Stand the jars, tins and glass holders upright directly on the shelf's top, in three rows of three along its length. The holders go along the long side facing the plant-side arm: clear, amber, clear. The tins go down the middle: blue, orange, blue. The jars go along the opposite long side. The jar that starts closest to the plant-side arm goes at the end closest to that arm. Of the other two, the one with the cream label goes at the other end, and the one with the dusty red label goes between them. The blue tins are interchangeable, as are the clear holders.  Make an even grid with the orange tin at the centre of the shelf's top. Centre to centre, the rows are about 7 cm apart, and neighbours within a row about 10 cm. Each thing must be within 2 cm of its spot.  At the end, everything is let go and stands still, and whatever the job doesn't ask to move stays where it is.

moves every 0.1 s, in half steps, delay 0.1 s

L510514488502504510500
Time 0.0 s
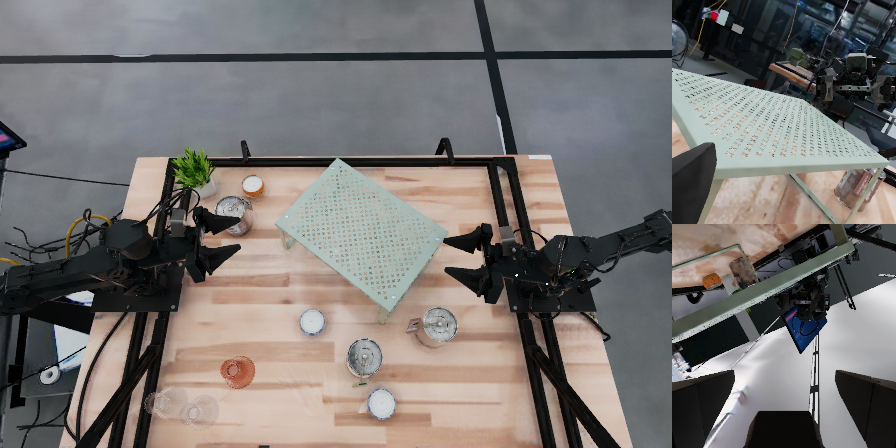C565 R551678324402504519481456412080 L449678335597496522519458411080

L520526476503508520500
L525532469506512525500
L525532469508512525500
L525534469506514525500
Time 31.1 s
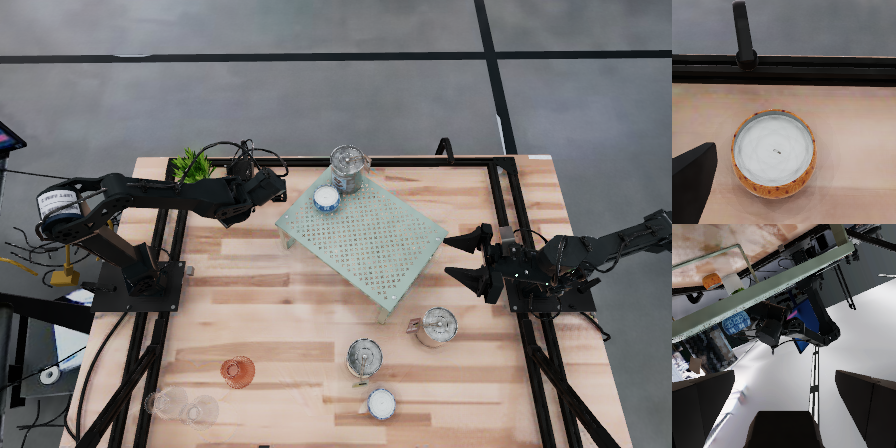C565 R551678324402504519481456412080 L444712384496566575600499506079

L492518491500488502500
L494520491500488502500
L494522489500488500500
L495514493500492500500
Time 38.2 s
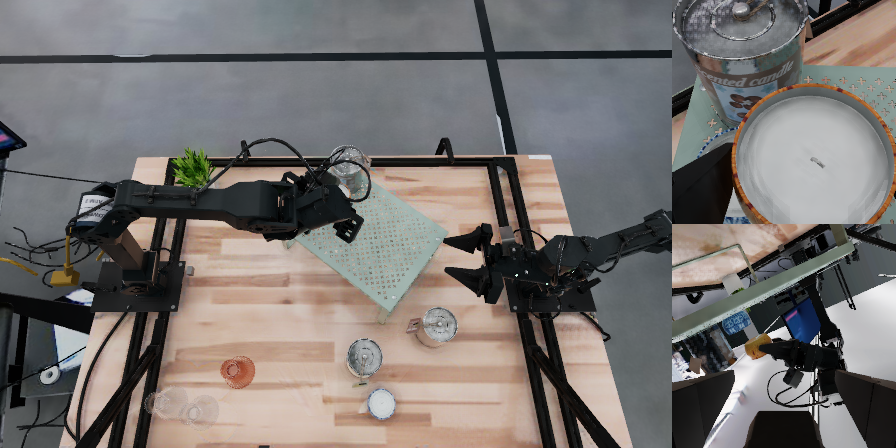C565 R551678324402504519481456412080 L501677352548565560578500437062

L533516480500516500490
L524516486500512500490
L524520488500512500490
L526524486500512500490
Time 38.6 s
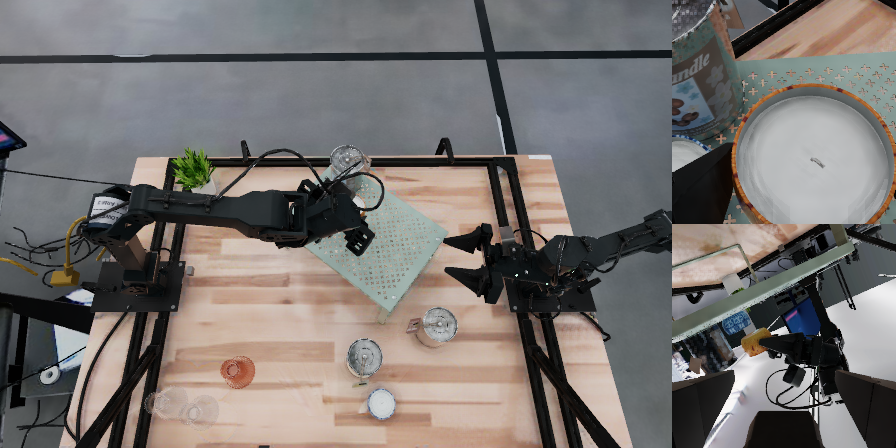C565 R551678324402504519481456412080 L508681348554565554571500430062

L522518488500510500490
L517514491500506500490
L513512494
L507512495500504500490
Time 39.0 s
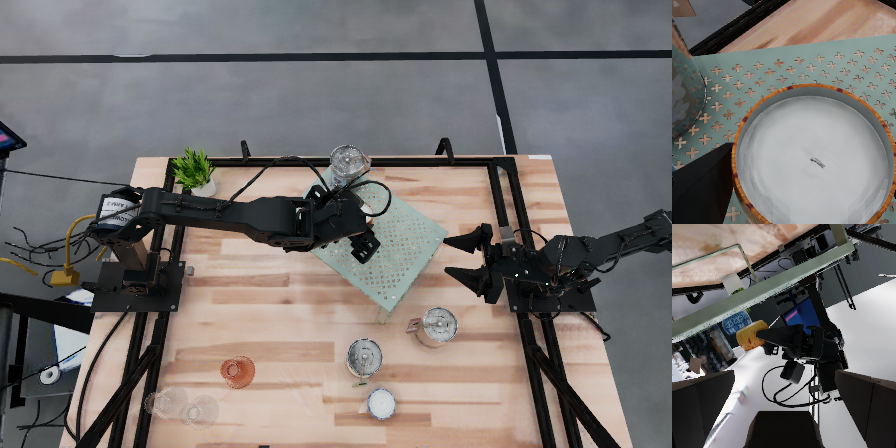C565 R551678324402504519481456412080 L511685346556565551568500426062

L506510497
L504510499
L504508497
L504512497
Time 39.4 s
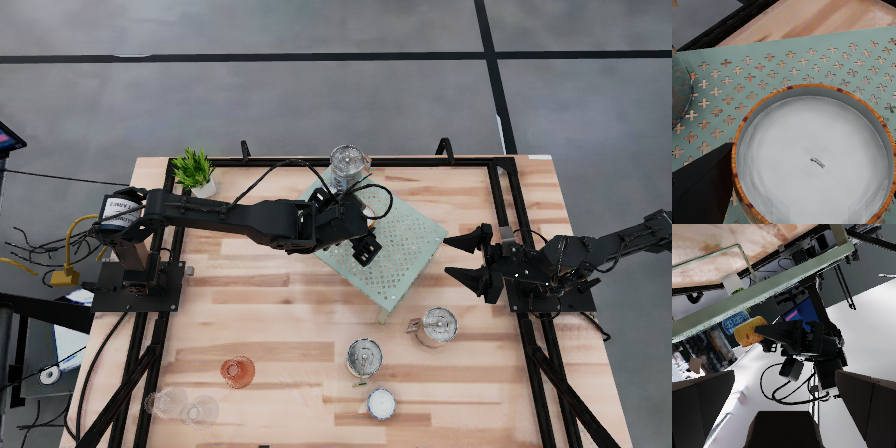C565 R551678324402504519481456412080 L512686346557565550567500425062

L506510497500502500490
L502506500
hold
hold
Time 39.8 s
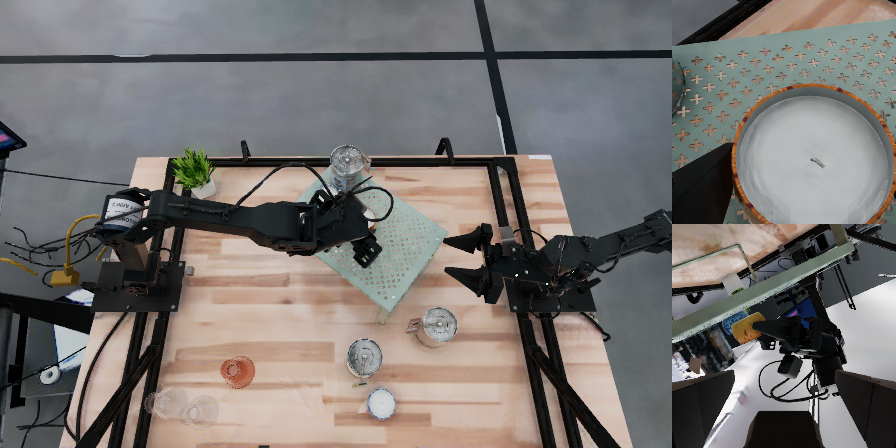C565 R551678324402504519481456412080 L512688346557565550566500425062

hold
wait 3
L502508500
L502516500
L500518500
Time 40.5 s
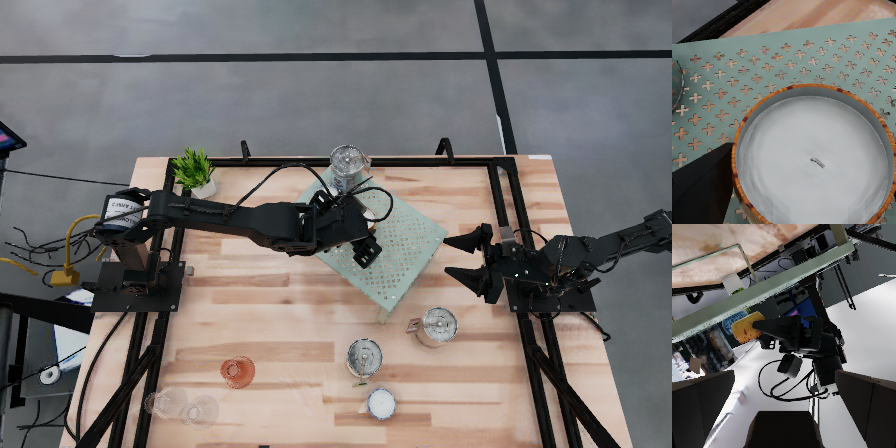C565 R551678324402504519481456412080 L512689346557565550566500425062

L500516500
L500510500500500500514
L500504502500500500513
L500502500500500500511
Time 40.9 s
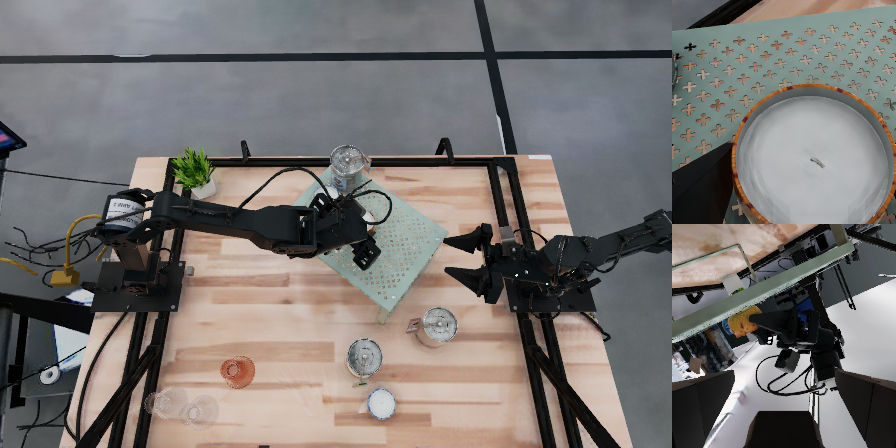C565 R551678324402504519481456412080 L512691346557565550566499425072

hold
hold
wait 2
L486488486
L472476476500502502500
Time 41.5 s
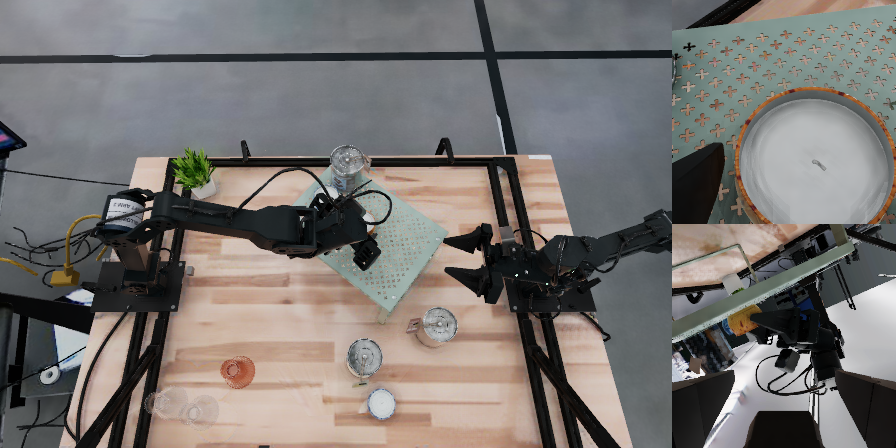C565 R551678324402504519481456412080 L512691345557565550566499425073

L459472460500512502500
L454474453500522500500
L464484465500520500500
L463490461500526500500
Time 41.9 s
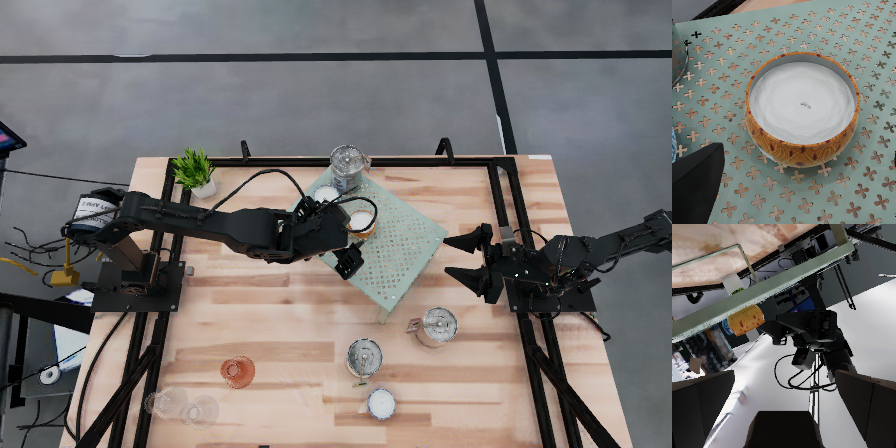C565 R551678324402504519481456412080 L504686338561565544559500419073

L456494456502534502500
L453498449502540502500
L456500453502540502500
L456502453500540502500
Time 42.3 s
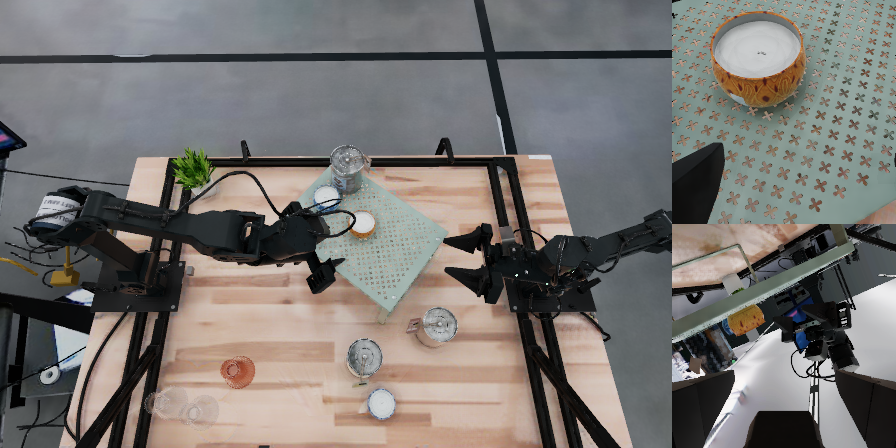C565 R551678324402504519481456412080 L496684329570566529538500408073

L458504452500542502500
L458506452500542502500
L458506456502540500500
L458508454502542502500
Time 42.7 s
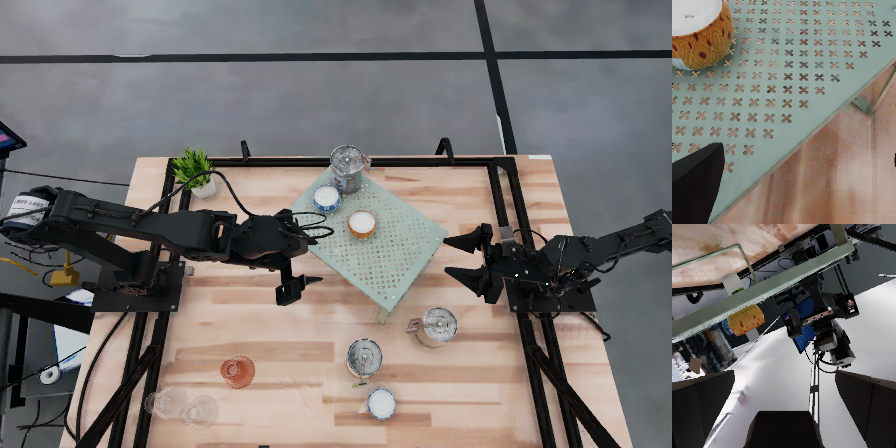C565 R551678324402504519481456412080 L487685320574567508511500401073

L458510456500542502500
L460506454500542500500
L458512454502540502500
L460512454502540502500
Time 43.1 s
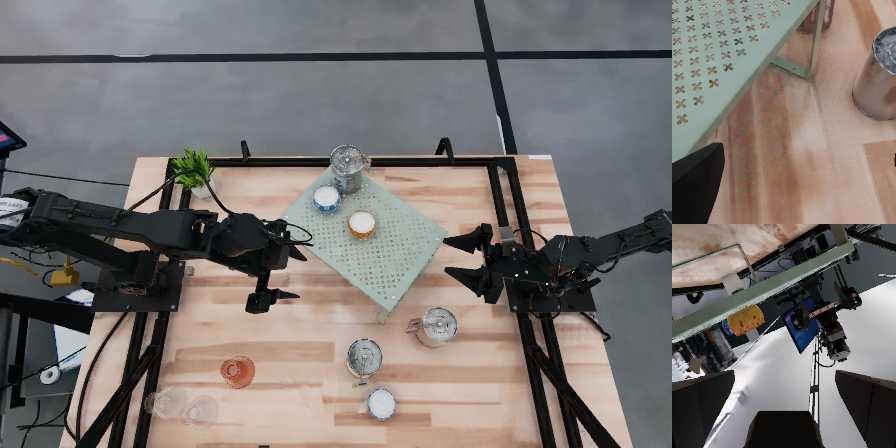C565 R551678324402504519481456412080 L479686312573567487483499402073

L459512458502540502500
L458514456502542502500
L460514456502540502500
L461514458502540502487
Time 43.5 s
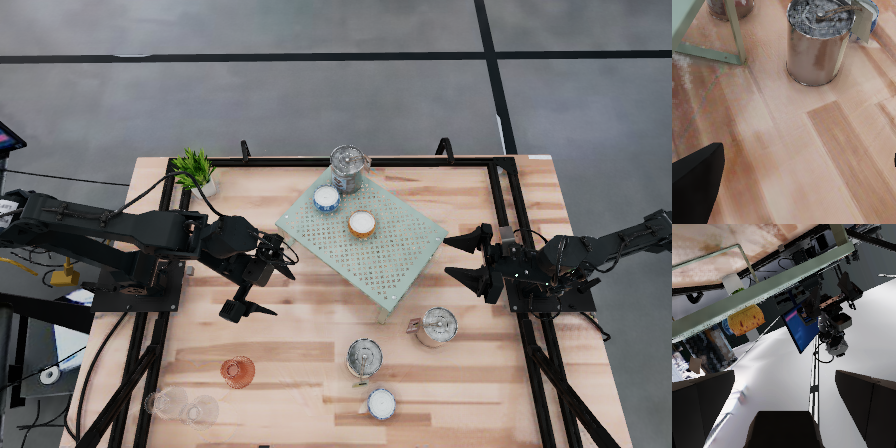C565 R551678324402504519481456412080 L470688303565568467456499410073

L459514458500540502487
L459516458500542502492
L458516456502542502500
L458516456502540502500
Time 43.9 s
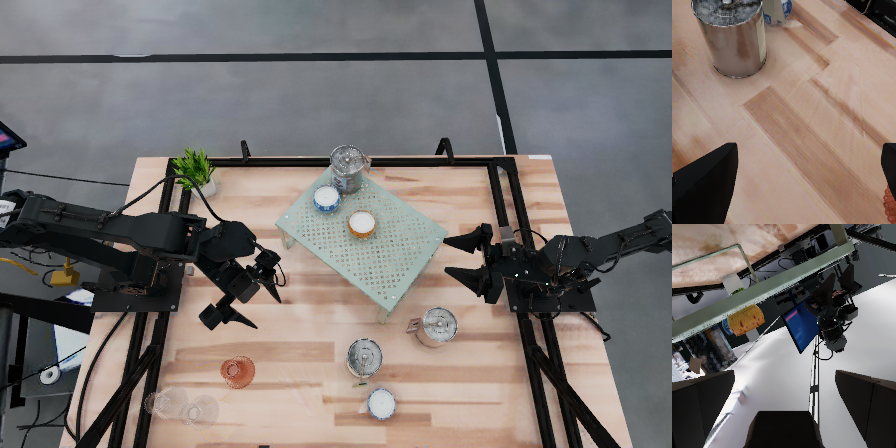C565 R551678324402504519481456412080 L462691294553569450432498426061

L459516458502540500500
L459516458502540500500
L459518458502542500500
L459518458502540502500
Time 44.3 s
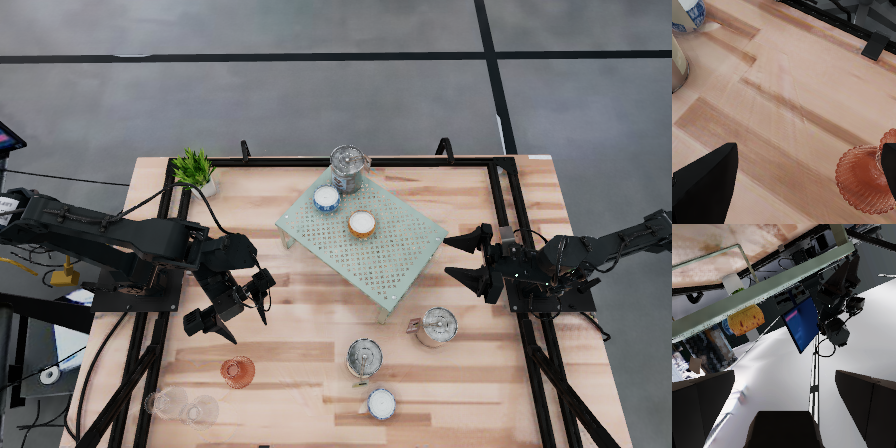C565 R551678324402504519481456412080 L454694286537569438414499448061

L459516458502540502500
L459514460502540500500
L461514458502542500500
L459516458502542500500
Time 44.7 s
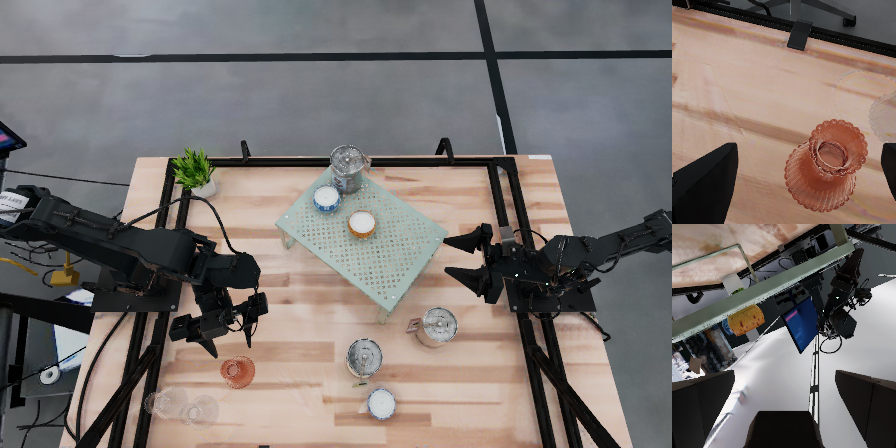C565 R551678324402504519481456412080 L445697278517570431403498474061

L461514458502540500500
L459516460502540500500
L461514462502540500500
L478508475500524500500
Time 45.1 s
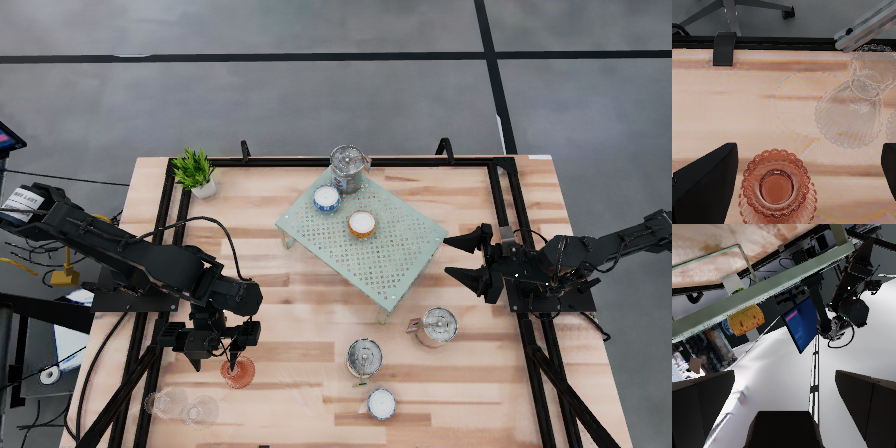C565 R551678324402504519481456412080 L437700270497571430400498503061

L480508479500520500500
L478510479502520500500
L478508477502524498500
L485504482500516500500
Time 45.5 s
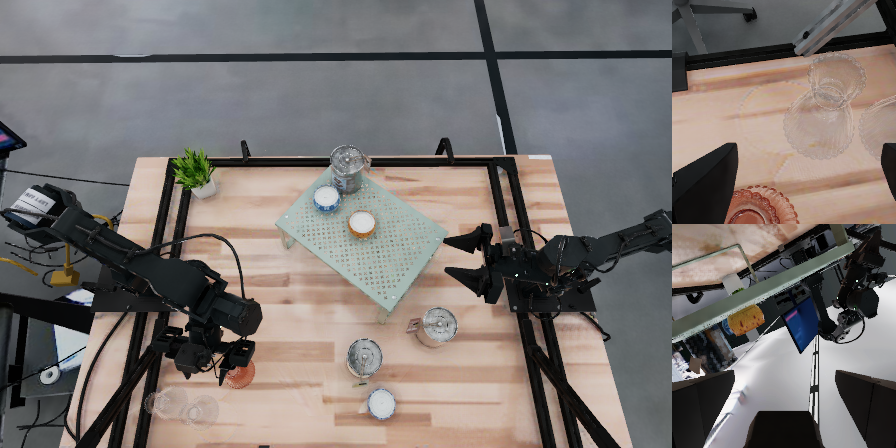C565 R551678324402504519481456412080 L432702265485571432402498519061

L490504486500512500500
L490504487500512500500
L490504491500510500500
L492504491500508500500
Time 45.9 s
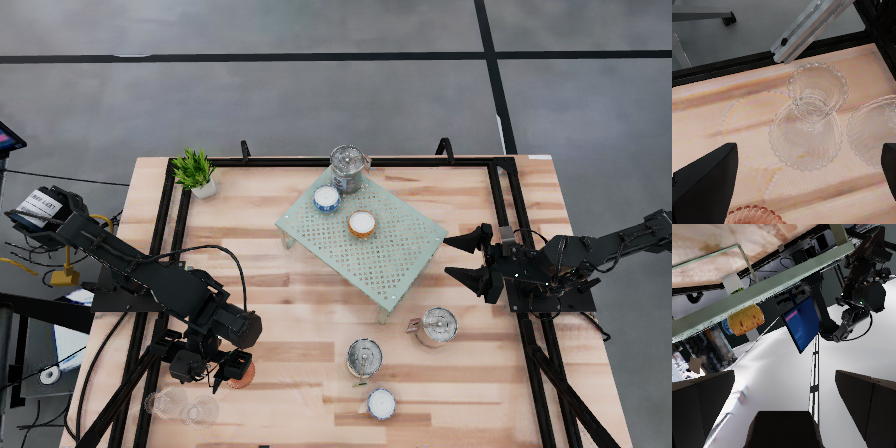C565 R551678324402504519481456412080 L430703263479571433404498528061

L493504493500508500500
L495502493500508500500
L495502493500508498500
L495502493
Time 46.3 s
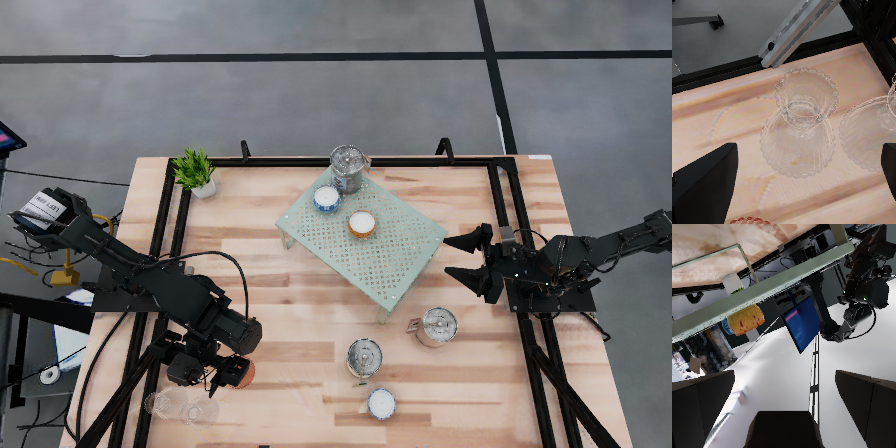C565 R551678324402504519481456412080 L428704261475571434406498533061

L497500494
hold
hold
hold
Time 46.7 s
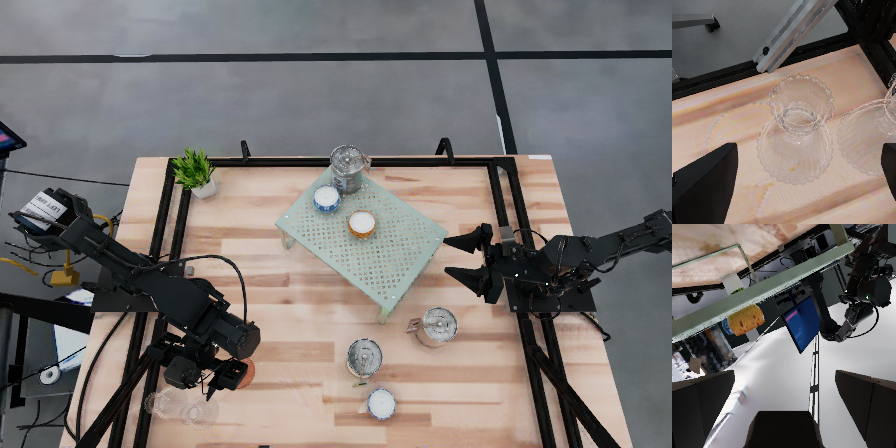C565 R551678324402504519481456412080 L428704260475571435406499535061

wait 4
L496512490
L494522479
L489536469
L488538463
L488538465
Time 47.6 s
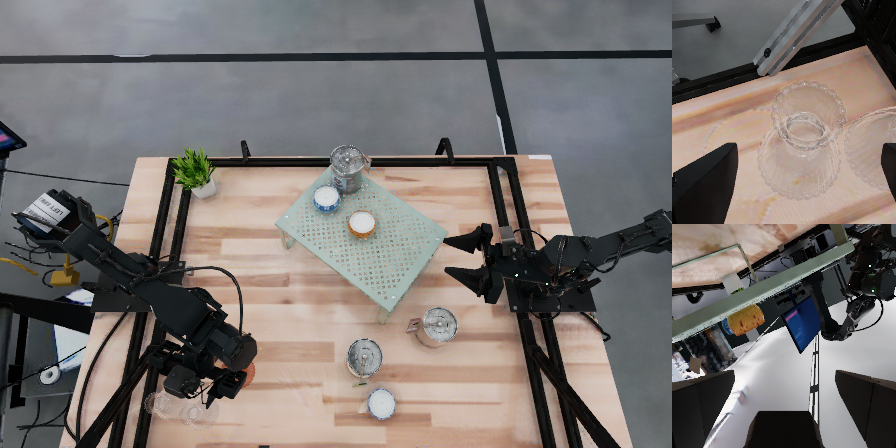C565 R551678324402504519481456412080 L426708256475572435406499535061

L489534467
L490528475
L493522481
L496512490500502502460
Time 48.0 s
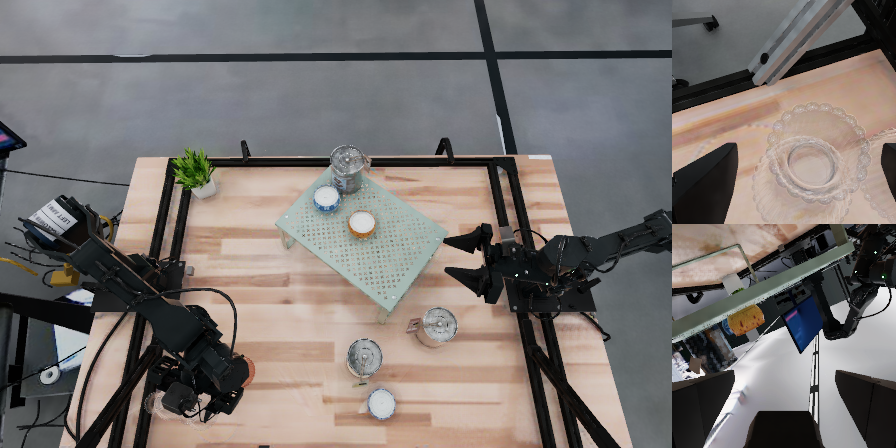C565 R551678324402504519481456412080 L424715250475572435406499535061

L498506498500502502460
L500500500500500500460
L498500500500500500463
L498500500500500500463
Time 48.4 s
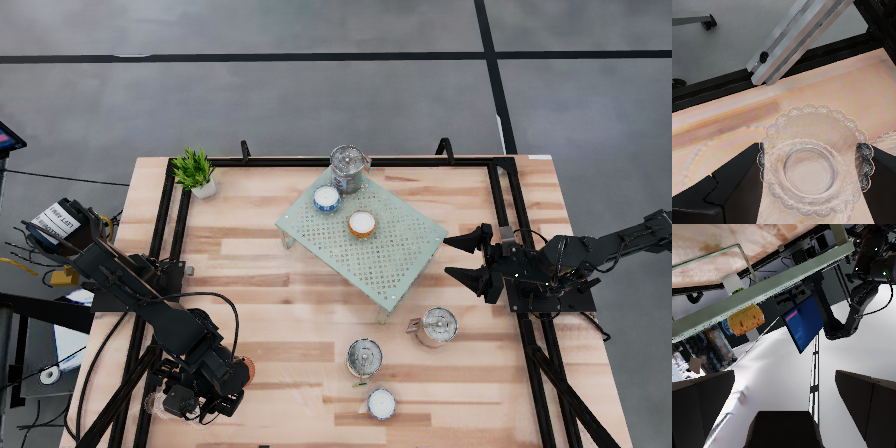C565 R551678324402504519481456412080 L424716250475572435406498535038

L500500500500500500463
L500480500
L504458499500498500490
L518436501498488500490
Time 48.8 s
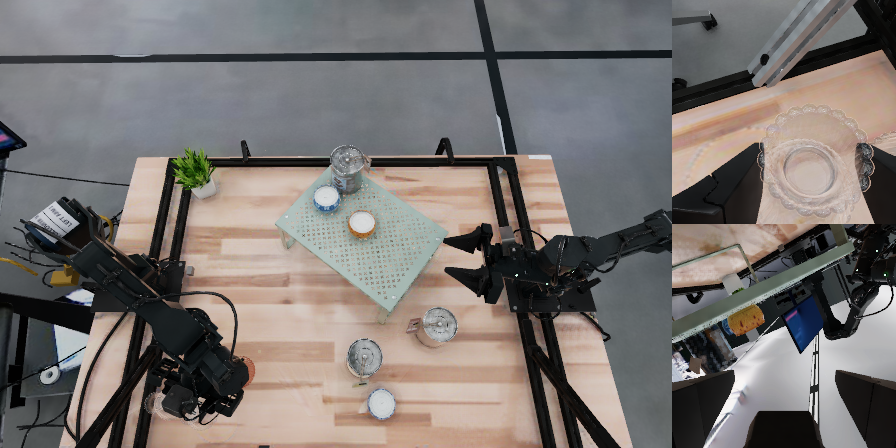C565 R551678324402504519481456412080 L424714250475572435406498535038

L531424501498476500490
L545422505498466500490
L550426506500464500490
L556430509500462500490
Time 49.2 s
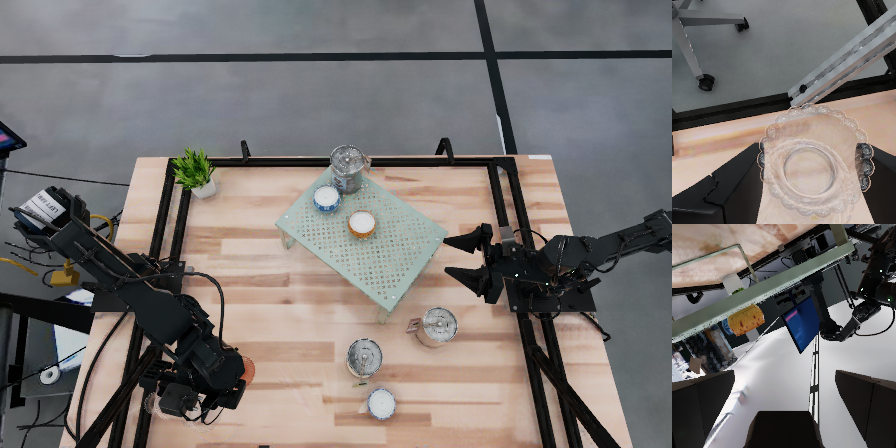C565 R551678324402504519481456412080 L431699250486572432402498518038

L559434513498460500490
L562440518498460500490
L566444522500462500490
L565454526500464500490
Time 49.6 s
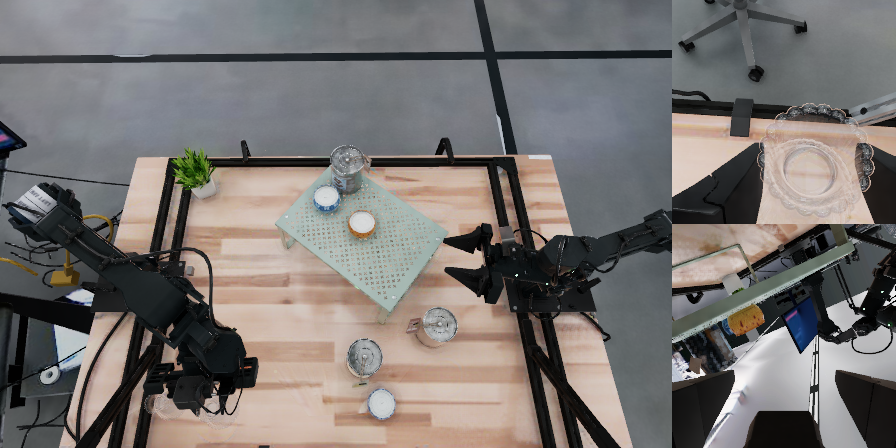C565 R551678324402504519481456412080 L443687252506572431400498490038

L561460526498468498490
L546472521498476500490
L549474524500476500490
L555474529500474500490
